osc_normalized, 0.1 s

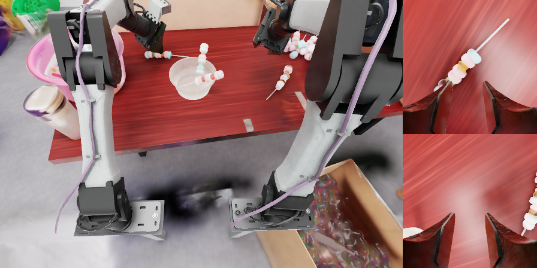R 496 -229 128, 71 -7 -70, -35 -90 -26, 42. L 588 134 65, 46 -52 -72, -78 -62 -5, 43. Camera -83 -3 566, 50 -3 -87, -3 -100 1

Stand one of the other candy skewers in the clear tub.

[0.000, 0.000, 0.000, 0.000, 0.000, 0.000, 0.02, 0.003, -0.007, -0.011, 0.000, 0.000, 0.000, -0.07]
